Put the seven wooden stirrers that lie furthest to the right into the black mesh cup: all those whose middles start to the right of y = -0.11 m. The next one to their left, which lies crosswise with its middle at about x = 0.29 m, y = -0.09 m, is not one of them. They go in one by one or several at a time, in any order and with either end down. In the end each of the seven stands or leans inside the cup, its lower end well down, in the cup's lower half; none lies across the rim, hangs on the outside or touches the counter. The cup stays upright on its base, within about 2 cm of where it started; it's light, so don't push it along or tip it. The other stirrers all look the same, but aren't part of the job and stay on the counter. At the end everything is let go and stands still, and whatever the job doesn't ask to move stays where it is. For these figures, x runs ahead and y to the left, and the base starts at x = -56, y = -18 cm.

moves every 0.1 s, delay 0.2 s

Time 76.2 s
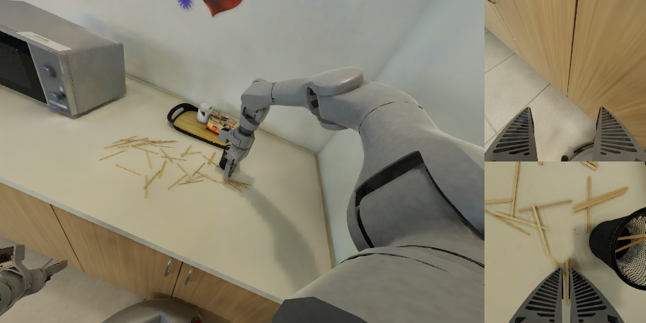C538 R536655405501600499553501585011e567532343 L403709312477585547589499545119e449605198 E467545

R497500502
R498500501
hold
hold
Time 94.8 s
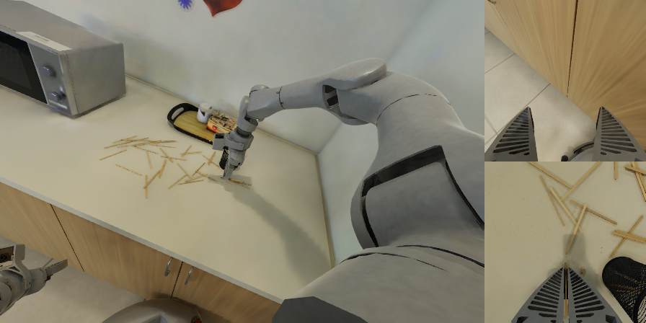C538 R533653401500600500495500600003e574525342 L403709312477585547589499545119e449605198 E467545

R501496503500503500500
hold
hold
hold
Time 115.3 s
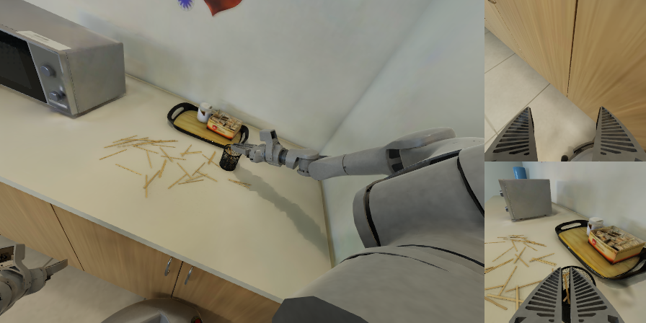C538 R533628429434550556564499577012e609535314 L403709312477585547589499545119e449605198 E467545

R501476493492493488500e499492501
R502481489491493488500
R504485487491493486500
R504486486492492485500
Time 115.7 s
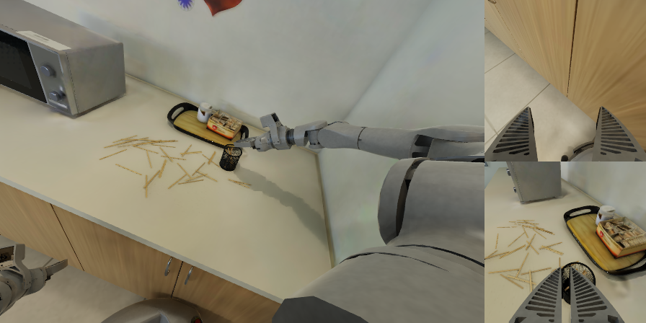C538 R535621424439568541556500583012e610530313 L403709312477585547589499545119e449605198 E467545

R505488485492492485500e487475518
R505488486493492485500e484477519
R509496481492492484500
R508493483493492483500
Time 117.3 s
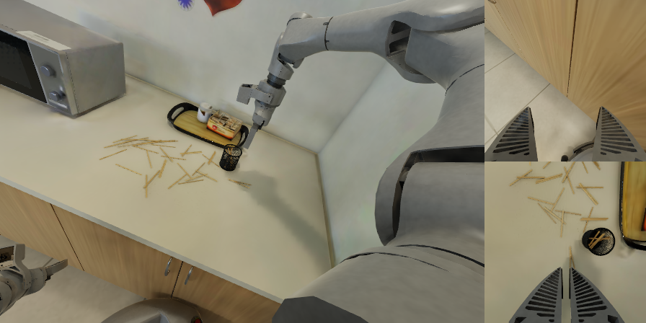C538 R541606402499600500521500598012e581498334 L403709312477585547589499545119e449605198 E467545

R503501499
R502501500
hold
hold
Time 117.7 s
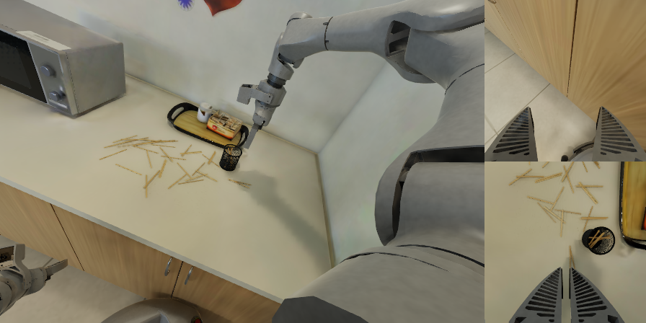C538 R542606402500600500521500598012e581499335 L403709312477585547589499545119e449605198 E467545

hold
R500507502e499504502
R497524506500499500500e495514507
R493545512501498500500e490527512
R492565512500497500500e487540515
R495579508e486549515
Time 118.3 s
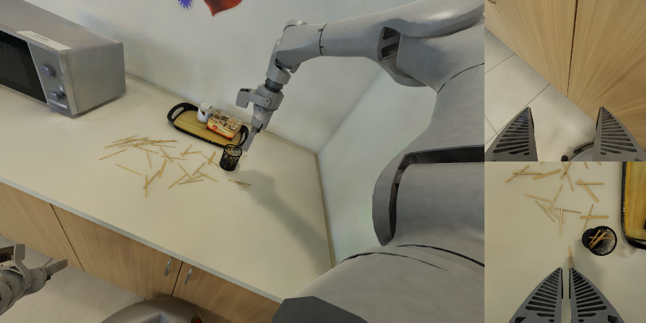C538 R541613404500600500521500598012e580503336 L403709312477585547589499545119e449605198 E467545

R501585503e488553511
R504581497e491550507
R506567494e494542503
R505543494e497527501
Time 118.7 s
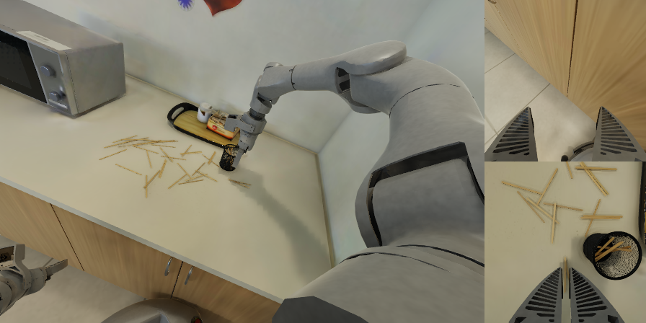C538 R539642407500600500519500598012e575520341 L403709312477585547589499545119e449605198 E467545

R502519498e499512500
R498504502
R497500503
R497499503
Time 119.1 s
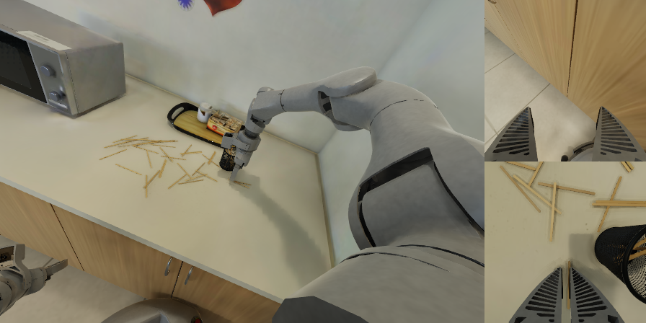C538 R542657405501600499519501598012e574530342 L403709312477585547589499545119e449605198 E467545

R497499503
R497499503
R498500502
hold
hold
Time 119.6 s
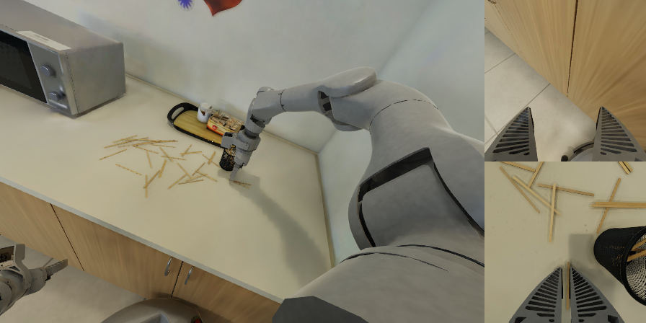C538 R541657406500600499519501598012e574530342 L403709312477585547589499545119e449605198 E467545

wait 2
R500502500
R500503501
R501504501500501500500
R501503501
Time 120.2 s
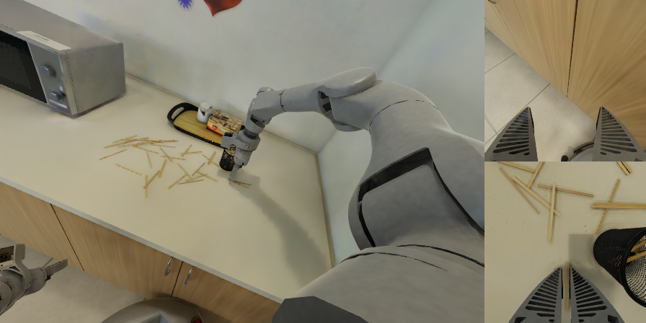C538 R541657406500600499519501598012e574530342 L403709312477585547589499545119e449605198 E467545

R500502501
R499502501
R499503500
R500503500
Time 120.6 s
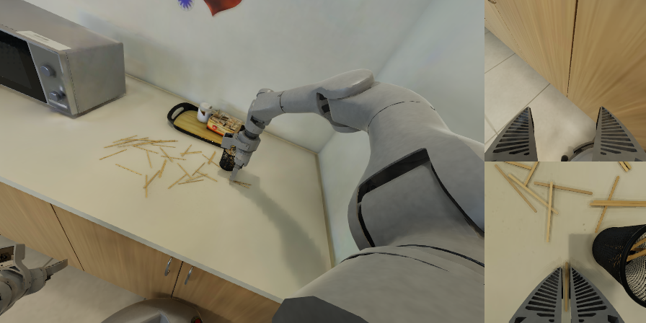C538 R542658407500600500520500598012e573531342 L403709312477585547589499545119e449605198 E467545

R499503500
R499502500
R499502499
R499502499
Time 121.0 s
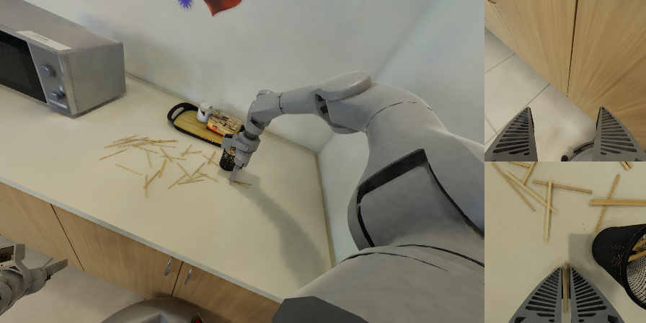C538 R542659407500600500520500598012e573532342 L403709312477585547589499545119e449605198 E467545

R498503499
R498502500
R499502500
R499502500
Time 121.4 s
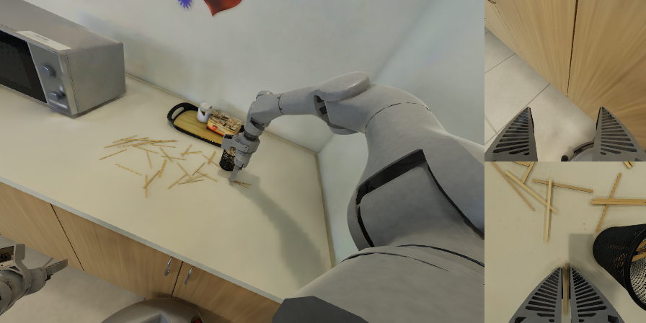C538 R542660407500600500520500598012e573532342 L403709312477585547589499545119e449605198 E467545

R499502500
R498502500
R498501499
hold
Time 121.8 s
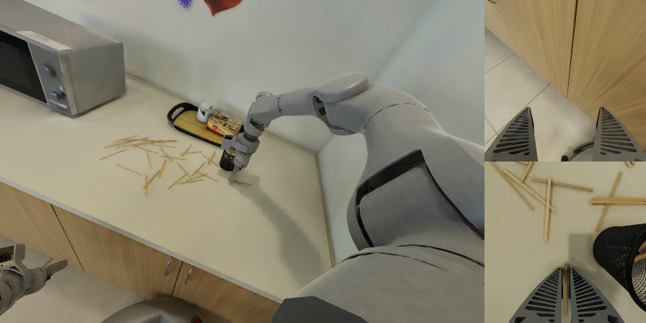C538 R542660407500600500520500598012e573533342 L403709312477585547589499545119e449605198 E467545

R499501500500501500495
R499501500500501500495
R501501500500501500495
hold
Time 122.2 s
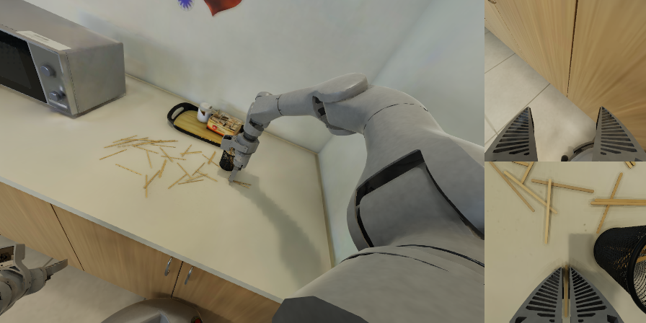C538 R541661407500600500520500598008e573533342 L403709312477585547589499545119e449605198 E467545

hold
hold
R500500500500500500496
hold
hold
R500500500500500500509
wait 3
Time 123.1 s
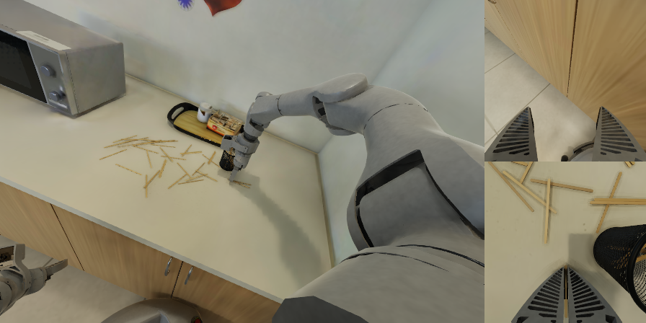C538 R541661407500600500520500598003e573533342 L403709312477585547589499545119e449605198 E467545

hold
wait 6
R500498500
R500495500
R500489501
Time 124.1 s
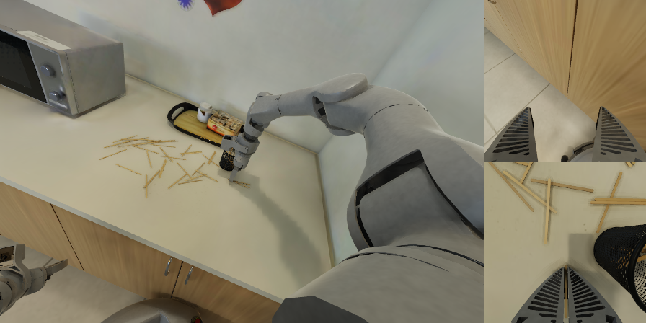C538 R541661407500600500520500598003e573533342 L403709312477585547589499545119e449605198 E467545

R501485502500501499500
R502482503500503499500
R501480504500505500500
R499481506499507500500
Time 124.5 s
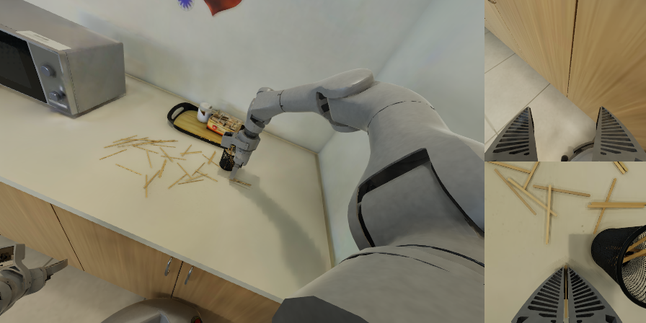C538 R541656407500600500522500598003e573531342 L403709312477585547589499545119e449605198 E467545

R499482508499509500500
R497489506500505500500
R499496502
R498499501
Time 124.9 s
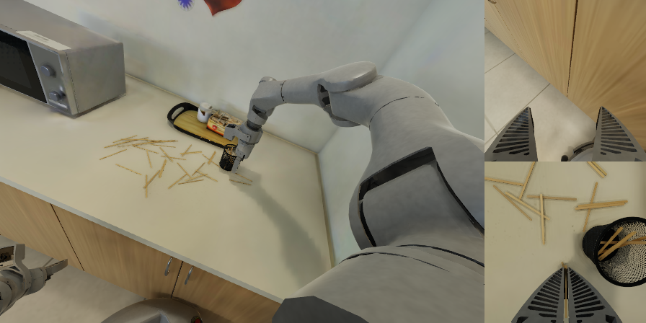C538 R541650409501600499531501595003e572528343 L403709312477585547589499545119e449605198 E467545

hold
hold
hold
hold
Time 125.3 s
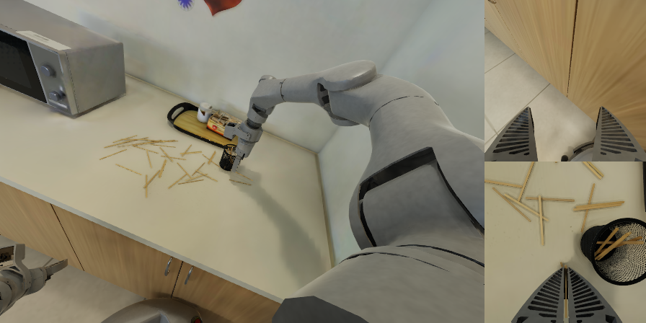C538 R541649410501600499531500595003e571528343 L403709312477585547589499545119e449605198 E467545

R498485505501504503500
R496471509502507506500
R495458516504510509500
R493452520506511511500
R493458523508510513500
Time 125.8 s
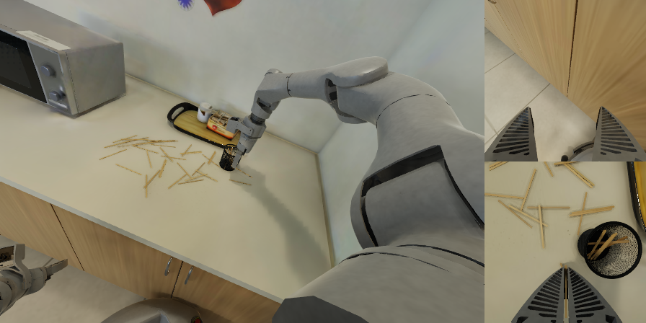C538 R539641412495600501537501593003e575525342 L403709312477585547589499545119e449605198 E467545

R493466524508509514500
R494474524508508515500
R493478524510506515500
R494483523510506515500
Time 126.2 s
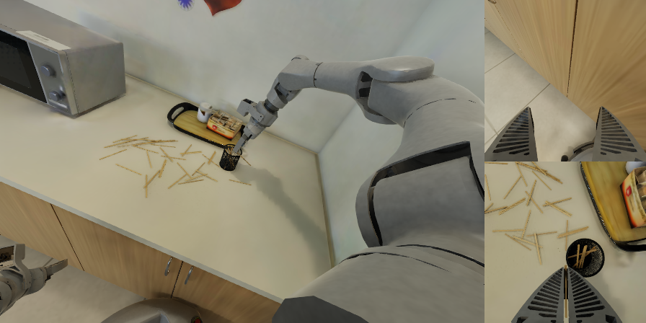C538 R536626420477597512549501587003e585521337 L403709312477585547589499545119e449605198 E467545

R493484522510506516500
R495489519509505513500
R496492515507504510500
R496494513506503509500
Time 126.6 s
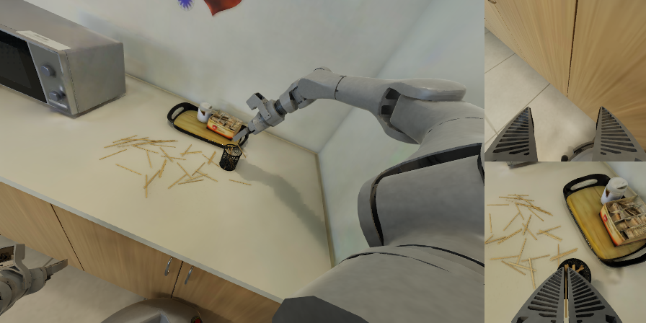C538 R532620428461588526555500583003e595524331 L403709312477585547589499545119e449605198 E467545

R499499508504502506500
R499500509505502507500
R496499512508503509500
R498501510507503509500
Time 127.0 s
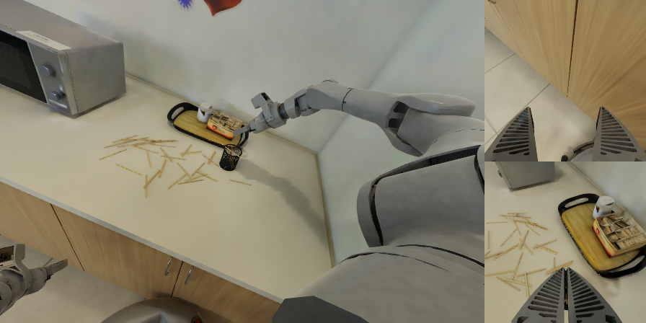C538 R530616434450579536559500581002e600528326 L403709312477585547589499545119e449605198 E467545

R500507507506503508500e508506490
R502513506507503508500e507506491
R500508509508502509500
R500505506505501506500
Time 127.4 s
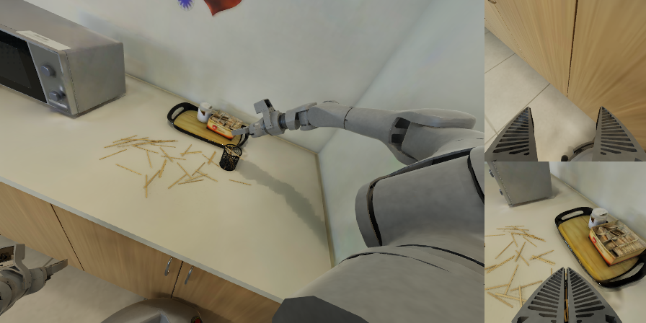C538 R529618438442568545562500578002e604532322 L403709312477585547589499545119e449605198 E467545

R506516498502501502500
R506518497502501502500
R507520496502500503500
R508521496502500503500
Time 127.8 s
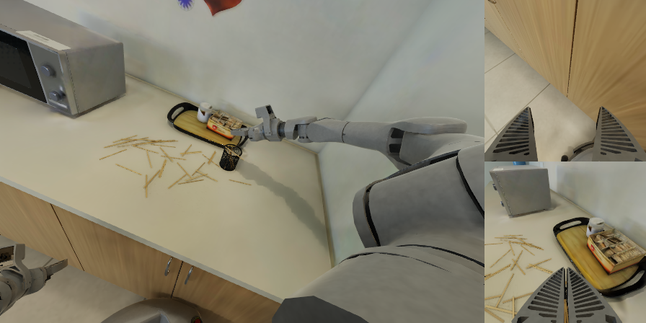C538 R528619440437559551563500578002e605535320 L403709312477585547589499545119e449605198 E467545

R506522494502500502500e498502502
R505519494501500501500e498499503
R501507500503500503500
R503511498503500504500
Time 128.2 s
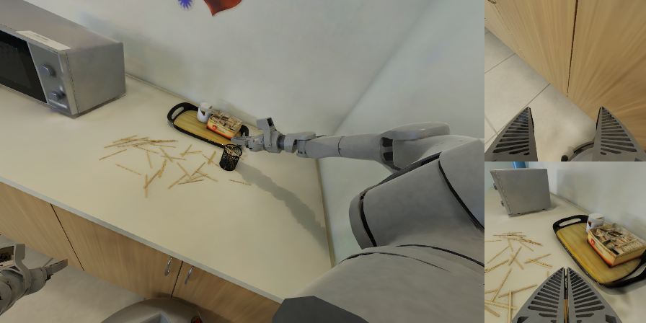C538 R531627438435555553563500577002e605537320 L403709312477585547589499545119e449605198 E467545

R506520493502500503500
R504515495
R504514494502499501500
R503511496502499502500
